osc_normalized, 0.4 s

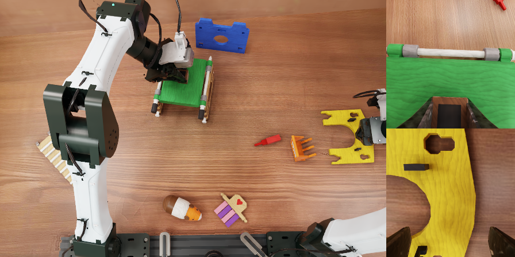R 279 -446 45, 17 0 -99, 3 -100 0, 67. L 428 57 131, -12 -66 -74, -99 17 1, 26. Camera 50 10 786, 33 3 -94, -1 -100 -4

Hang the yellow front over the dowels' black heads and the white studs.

[0.000, 0.000, 0.000, 0.000, 0.000, 0.000, -0.47, 0.004, 0.001, -0.012, 0.001, 0.007, 0.004, 1.00]
